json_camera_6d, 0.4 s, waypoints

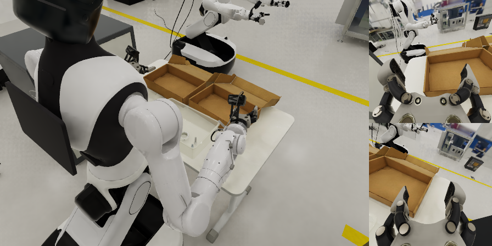R 272 -59 1067, 41 -56 72, 89 10 -44, 84. L -206 -345 1354, 67 -55 50, 73 58 -36, 126. Camera 879, 0 -72 -69
{"right": {"position": [0.272, -0.059, 1.067], "rotation": [-0.175, -0.823, -0.541, 0.894, 0.098, -0.437], "gripper": 0.084}, "left": {"position": [-0.206, -0.345, 1.354], "rotation": [0.093, -0.606, -0.790, 0.734, 0.578, -0.357], "gripper": 0.126}}

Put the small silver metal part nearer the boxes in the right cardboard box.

{"right": {"position": [0.209, -0.039, 1.061], "rotation": [-0.300, -0.916, -0.268, 0.940, -0.234, -0.250], "gripper": 0.031}, "left": {"position": [-0.206, -0.345, 1.354], "rotation": [0.093, -0.606, -0.790, 0.734, 0.578, -0.357], "gripper": 0.126}}
